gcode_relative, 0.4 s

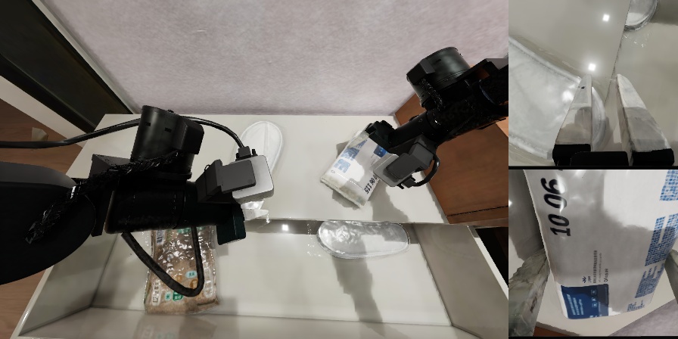R 481 -248 28, 13 15 -98, 68 70 19, 94. L 360 26 80, 13 -70 -70, -98 -19 1, 21. Camera 294 30 359, 45 1 -89, -2 -100 -3

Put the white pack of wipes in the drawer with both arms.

T1 G91 G1 X-24.4 Y24.0 Z0.1 A0.5 B0.2 C-25.3 S90.2
T2 G91 G1 X0.0 Y0.0 Z0.0 A0.0 B0.0 C0.0 S22.0
